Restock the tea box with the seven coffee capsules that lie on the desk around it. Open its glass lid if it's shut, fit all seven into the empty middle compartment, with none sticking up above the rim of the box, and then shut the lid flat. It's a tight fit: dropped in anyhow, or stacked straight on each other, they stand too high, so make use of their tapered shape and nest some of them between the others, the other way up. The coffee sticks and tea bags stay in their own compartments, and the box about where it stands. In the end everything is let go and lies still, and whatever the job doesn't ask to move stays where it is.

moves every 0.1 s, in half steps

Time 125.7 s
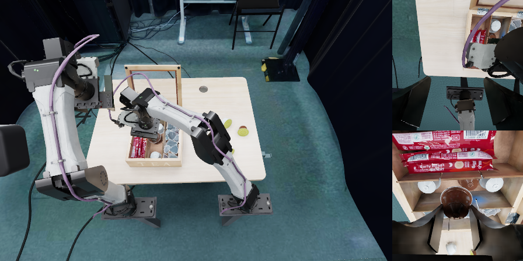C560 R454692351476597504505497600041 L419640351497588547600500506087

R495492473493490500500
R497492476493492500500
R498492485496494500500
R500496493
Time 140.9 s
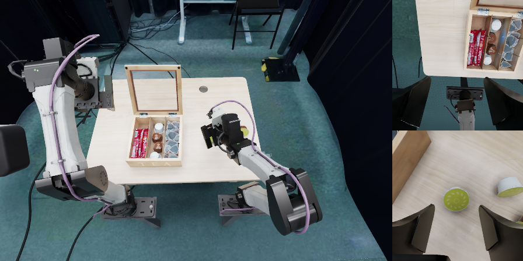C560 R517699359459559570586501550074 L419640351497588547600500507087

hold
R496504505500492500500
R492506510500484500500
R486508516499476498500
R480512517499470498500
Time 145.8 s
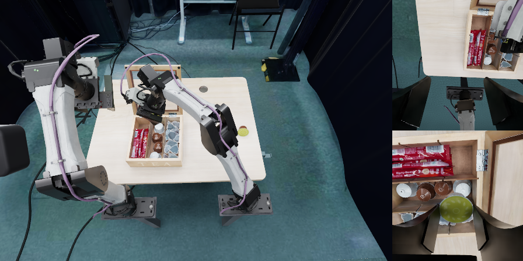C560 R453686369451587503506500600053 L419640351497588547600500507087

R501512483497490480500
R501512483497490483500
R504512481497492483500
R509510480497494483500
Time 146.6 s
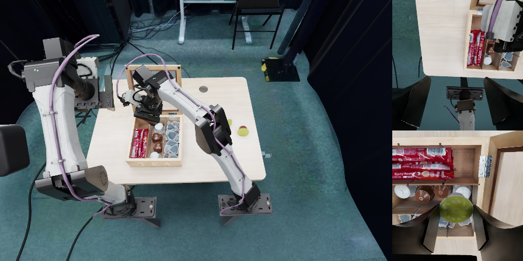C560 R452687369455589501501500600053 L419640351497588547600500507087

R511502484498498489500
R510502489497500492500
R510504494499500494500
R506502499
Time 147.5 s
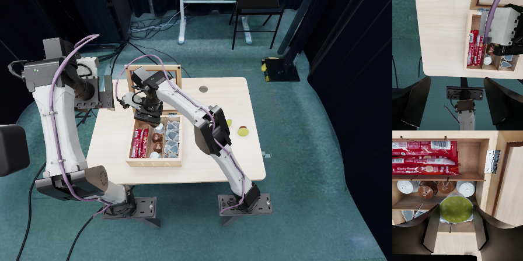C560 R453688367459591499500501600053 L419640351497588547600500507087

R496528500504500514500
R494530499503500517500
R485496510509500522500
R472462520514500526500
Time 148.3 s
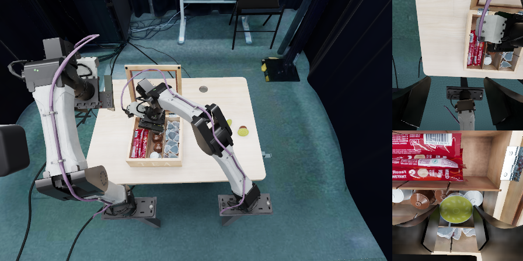C560 R454701366460592498500502600053 L419640351497588547600500507087

R488470507508500516500
R490474506508502516500
R492470505507500515500
R490470504504500514500
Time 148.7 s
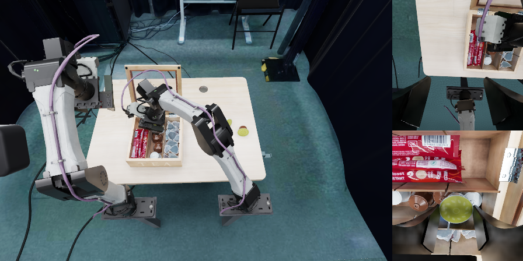C560 R454702366459591499500501600053 L419640351497588547600500507087

R493470504504502514500
R492470503504500514500
R492470503504500514500
R492470503503500512500
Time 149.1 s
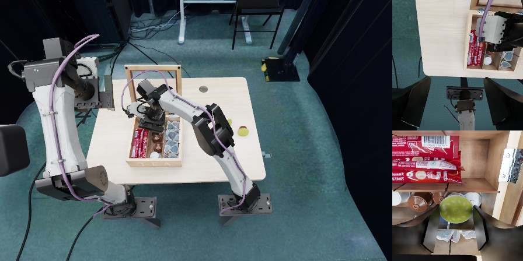C560 R453701366458591500500500600053 L419640351497588547600500507087

R491470501502500511500
R492472503502500511500
R495480503503502508500
R498488504
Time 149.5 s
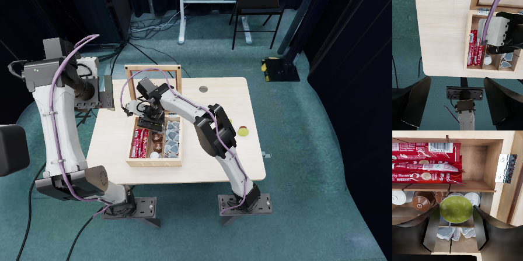C560 R452698366453588500499499600053 L419640351497588547600500507087

R500498504
R502504503
R504506502
R503506501
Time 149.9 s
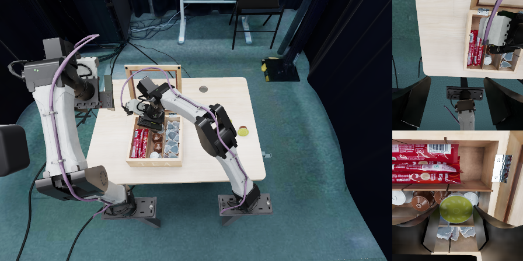C560 R452697366452588501500499600053 L419640351497588547600500507087

R502506499
R502506499
R502504499
hold
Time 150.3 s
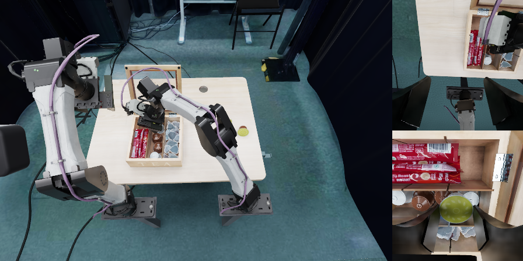C560 R452697366453588501500499600053 L419640351497588547600500507087

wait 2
R501508502
R503512505
R503518505
R502522503
R500520504
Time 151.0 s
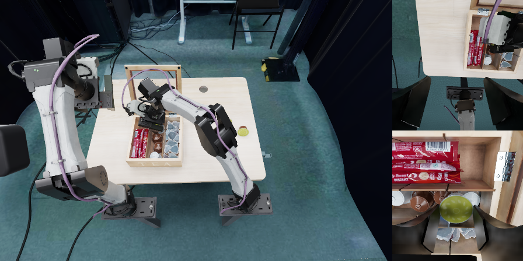C560 R453699366453588501500499600053 L419640351497588547600500507087

R499516503
R499512506
R499512503
R499510503
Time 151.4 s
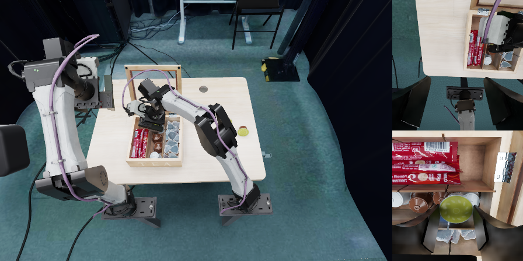C560 R452700366452588501500499600053 L419640351497588547600500507087

R501510502
R501510502499498498520
R501510502499498498520
R501510502499498498514
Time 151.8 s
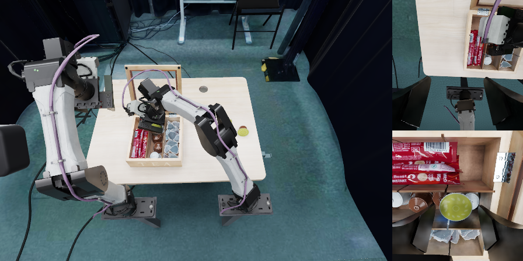C560 R452700367452588501501499600072 L419640351497588547600500507087

R501510502
R500508500
R500508500
R500498500
R500484500
R500458500
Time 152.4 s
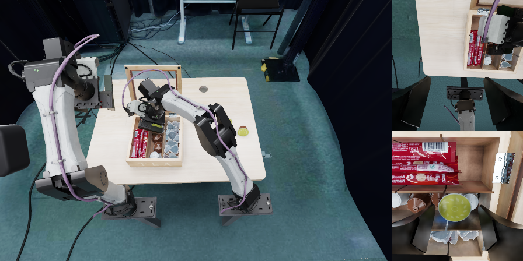C560 R452699367452588502500498600072 L419640351497588547600500507087

R501434497
R526434493498512501500
R554444488495524503500
R582456484493536507500
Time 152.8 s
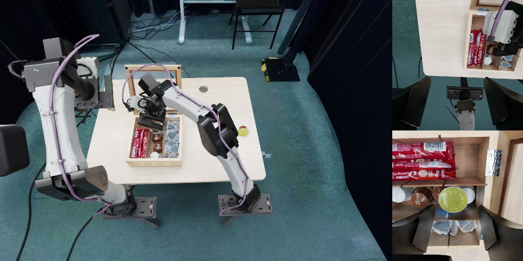C560 R456695367453588502505500600072 L419640351497588547600500507087

R587436493500542514500
R578426503508544521500
R568430511513544525500
R567442513515544524500
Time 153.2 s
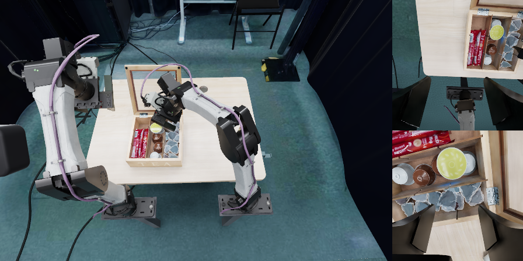C560 R471690366450586511525502597072 L419640351497588547600500507087

R570452513514546522500
R571454515515546521500
R572454517518546522500
R573454518520546521500
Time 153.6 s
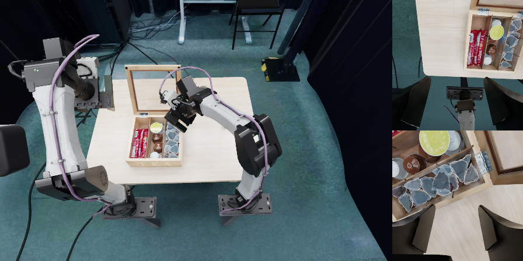C560 R484688365447582523544503590072 L419640351497588547600500507087

R575456519522546520500
R577458521521548518500
R578462519521548518500
R578464519522548517500
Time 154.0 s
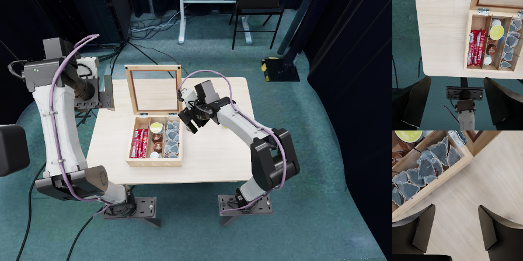C560 R497687365449577538562503578072 L419640351497588547600500507087

R580466518524546516500
R581466520524546516500
R582466522525546513500
R582470522525546513500
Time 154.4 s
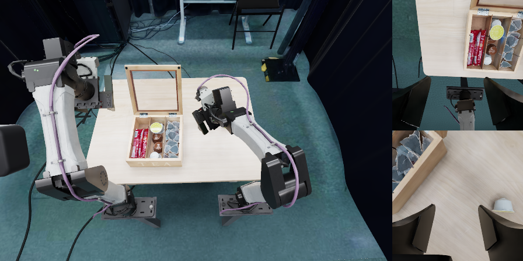C560 R511687366455572553577502564072 L419640351497588547600500507087

R583472519526546512500
R584476518526546512500
R584474518528548511500
R585476520529546508500
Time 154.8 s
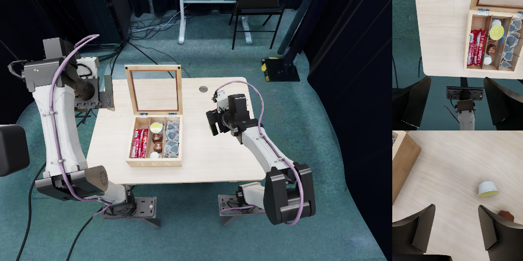C560 R524688366465567565589502546072 L419640351497588547600500507087

R585478520529546508500
R588480520530546507500
R587482519529546505500
R585486520531546504500
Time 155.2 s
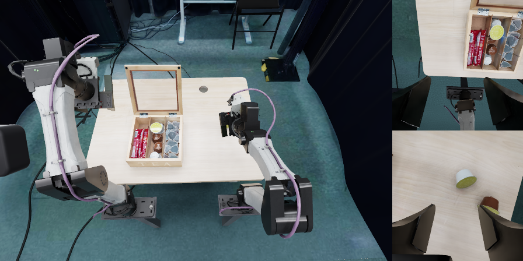C560 R538691366479562575596501526072 L419640351497588547600500507087

R586488521533546503500
R560480521530536503500
R554480523529532501500
R548478524531530500500
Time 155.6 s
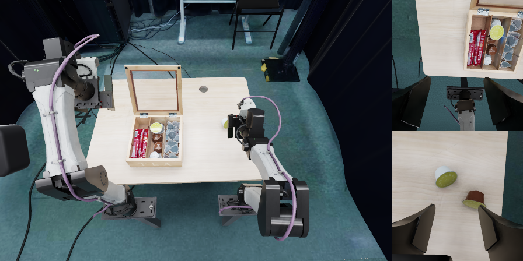C560 R547695366490558581599501511072 L419640351497588547600500507087

R553486521529532498500
R541482517525526499500
R532480520525524499500
R526484519523524500500
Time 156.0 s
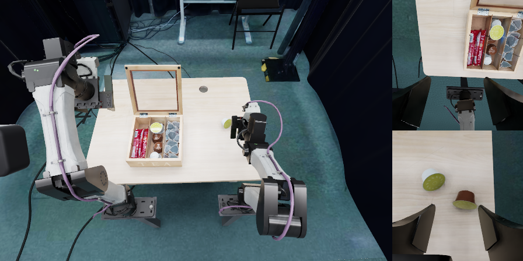C560 R551697367498553585600500502072 L419640351497588547600500507087

R524494516519524500500
R523496514519522500500
R521490515519520500500
R518488514519518500500
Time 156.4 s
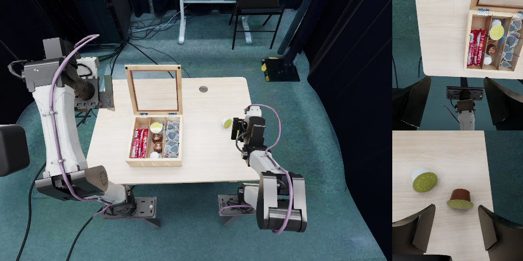C560 R554701366504551586600500495072 L419640351497588547600500507087

R517486515519518500500
R516486514518516498500
R513482513516514499500
R508478514516510499500
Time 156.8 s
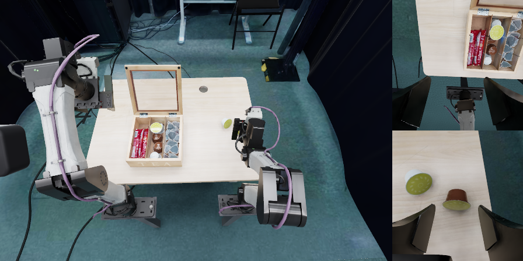C560 R555702367508549587600499491072 L419640351497588547600500507087

R506476513514508500500
R504478510513508499500
R504480507512508500500
R503480508512508500500
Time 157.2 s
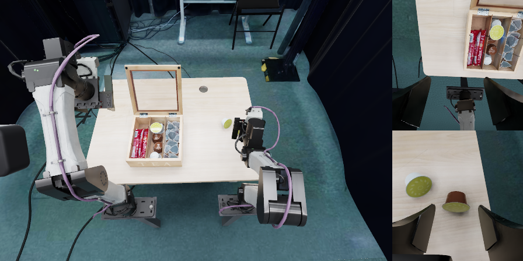C560 R556702367510548587599499489072 L419640351497588547600500507087

R503482508510506501500
R501484506509504499500
R502488503506502499500
R500492500
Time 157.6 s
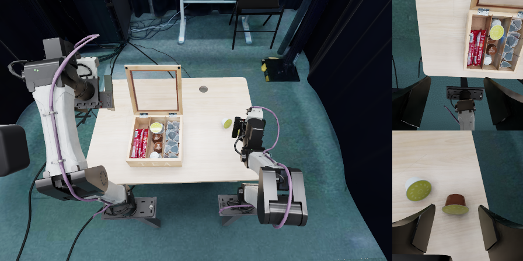C560 R556700368512545589599499487072 L419640351497588547600500507087

R500492500
R498494501
hold
hold
